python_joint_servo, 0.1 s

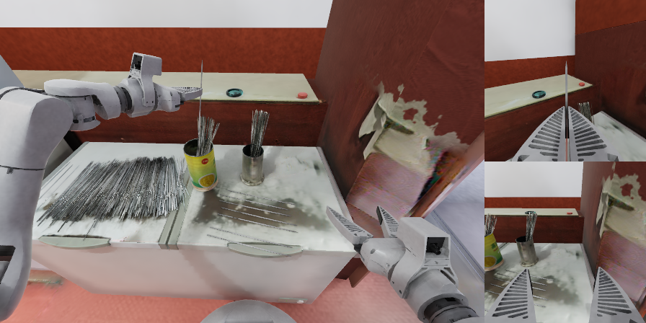R joints -128 3 9 -163 6 -16 6, 352 -259 285, 93 1 -36, 1 -100 0, 119. L joints 33 39 -7 -123 -45 59 -18, 680 172 464, 81 -53 -26, -55 -84 -2, 3. Base. Camera 60 25 715, 75 1 -67, 1 -100 0
right.servo_j([-2.230, 0.055, 0.153, -2.849, 0.098, -0.287, 0.109])
right.gripper.move(0.119)
left.servo_j([0.584, 0.688, -0.127, -2.142, -0.788, 1.029, -0.311])
left.gripper.move(0.003)
base.move(0.000, 0.000, 0.000)

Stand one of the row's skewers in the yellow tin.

left.servo_j([0.586, 0.692, -0.132, -2.140, -0.800, 1.025, -0.295])
left.gripper.move(0.000)
